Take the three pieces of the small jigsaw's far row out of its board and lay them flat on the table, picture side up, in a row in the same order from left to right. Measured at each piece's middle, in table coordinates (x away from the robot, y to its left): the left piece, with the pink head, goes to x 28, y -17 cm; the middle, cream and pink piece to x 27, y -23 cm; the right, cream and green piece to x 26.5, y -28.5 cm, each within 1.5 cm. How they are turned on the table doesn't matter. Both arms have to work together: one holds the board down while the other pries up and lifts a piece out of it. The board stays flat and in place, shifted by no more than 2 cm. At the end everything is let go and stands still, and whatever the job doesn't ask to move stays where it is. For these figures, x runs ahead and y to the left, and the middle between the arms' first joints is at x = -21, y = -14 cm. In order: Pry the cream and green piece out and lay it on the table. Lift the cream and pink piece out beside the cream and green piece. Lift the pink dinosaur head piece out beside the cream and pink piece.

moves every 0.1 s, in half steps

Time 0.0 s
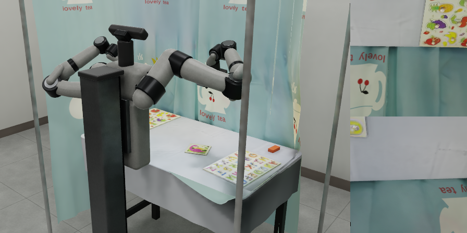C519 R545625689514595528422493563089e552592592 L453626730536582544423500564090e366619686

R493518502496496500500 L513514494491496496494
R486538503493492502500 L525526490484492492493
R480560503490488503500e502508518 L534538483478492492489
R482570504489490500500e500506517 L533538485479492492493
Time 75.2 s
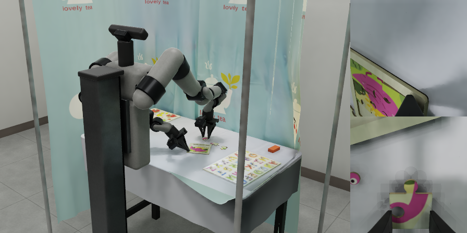C519 R538698727496600494412499547027e523617662 L517700690566575492426567510000e400636707

R501512496506502496500e534514461 L471536493498500512500
R507522481e523492479 L471536493498500512500
R513516482 L474530495498500512500
R512500496 L480524497498500512500
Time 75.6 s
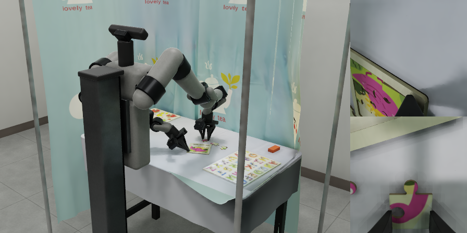C519 R538701725497600495412499548027e526619658 L517700690566575492426567510000e400636707

R501500498500500500518 L484518496498500512500
R500500500500500500518 L488514498500500513500
R501500498498500499512e499476508 L493508497498500510500
Re498472510 L496500499499500508500
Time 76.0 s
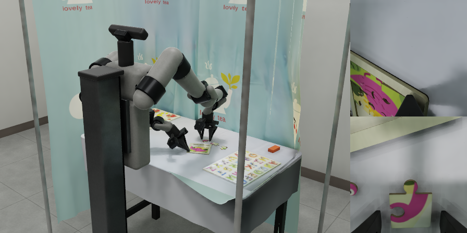C519 R539701725497600495412499548043e526617659 L517700690563577492424564510000e401636707

R502494501 L496498499
R501490503 L496494499
R498486499 L496486499
R501480498 L496480499
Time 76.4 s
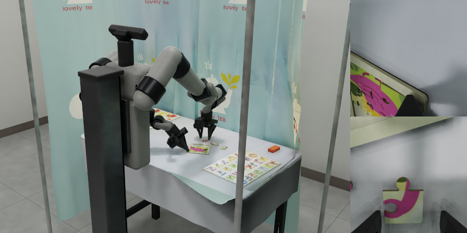C519 R537699726496600495412499547043e527614659 L516700690561579492422562509000e400635708

R508468495501504498506 L495470502501502503500
R511460489501506496506e531448475 L493458508503502503500
R519442479501508496509e546438457 L490444522507502505500
R530426471502510494506 L482442532509500505500
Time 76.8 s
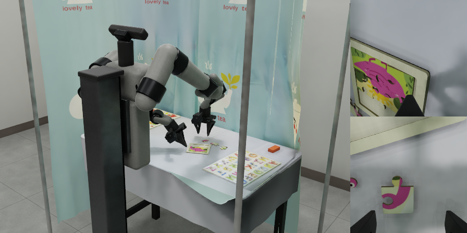C519 R535691723496600496413498549052e533607653 L513694692557582493419558511000e399630710

R537428458502512494509 L476446542509500505500
R538442450502512494506 L473452543508500507500e488430527
R533466463502510494500 L483466534507502505500e497442525
R530474466501508496506 L488468526507502503500
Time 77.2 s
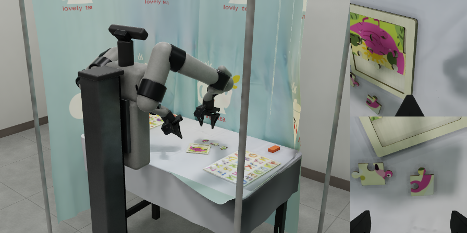C519 R539681717498600499415499553060e542599642 L508687700553585498416553513000e396619715

R521476467501508498506 L489474519
R519476467501506498500 L487476517504502501500
R526480471500508496500 L491476518e500458511
R520490482499506497500 L499476508e505464510
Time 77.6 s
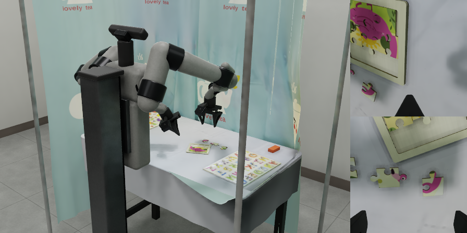C519 R540676712499600499416499554064e545595636 L505685704551586499415551514000e395614716

R514492486501506498506 L502478507503504499500
R512492485500506500506 L499486508
R515492482 L496488505502502501500
R516492485 L499486504
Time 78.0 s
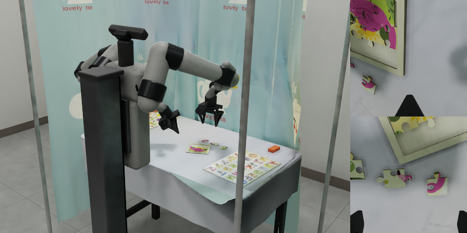C519 R541675710499600499417499555069e546593633 L504684706551586500415550514000e395610717

R512494485 L499486504502504501500e506472507
R511494487501504498500 L499484504e508468507
R514494486501506498500 L502482507
R513496488 L507482503
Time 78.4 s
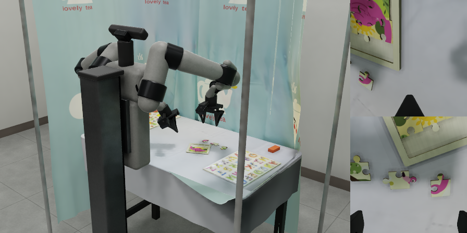C519 R541673708499600500417500555069e546592631 L503683707549587501414549515000e395607718

R513498494 L505490498
R510500497 L507490494
R507502498 L507490494
R507502498 L507490494
R507502498 L507490494
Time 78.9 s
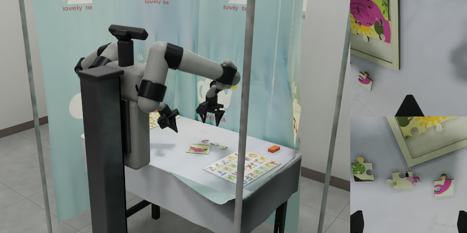C519 R542673707500600499417500556069e547591631 L503683707549587500414549515000e395606718

R506500500 L506490496
L503494497
L503496499
L503496499
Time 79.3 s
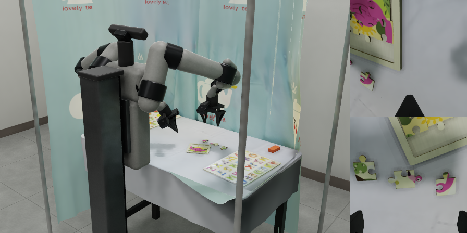C519 R543673707500600499418500557069e547591631 L503682707550587500414549516000e395606718

hold
hold
hold
hold
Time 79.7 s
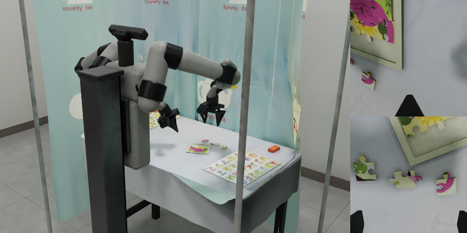C519 R543673707500600499418500557069e547591631 L503682707550587500414549516000e395606718

hold
hold
hold
hold
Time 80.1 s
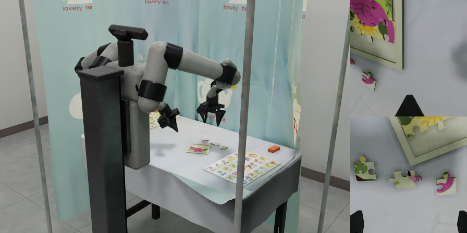C519 R543673707500600500418500557069e547591631 L503682707550587500414549516000e395606718

hold
hold
hold
hold
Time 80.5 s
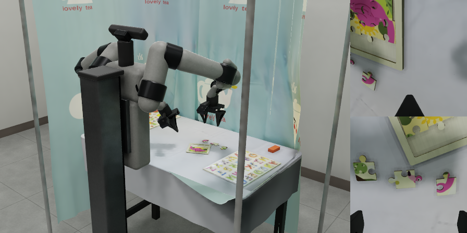C519 R543673707500600499418500557069e547591631 L503682707550587500414549516000e395606718

hold
hold
hold
hold
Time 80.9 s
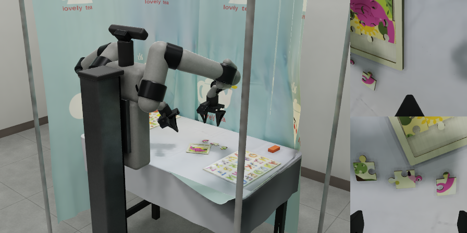C519 R543673707500600499418500557069e547591631 L503682707550587500414549516000e395606718

done
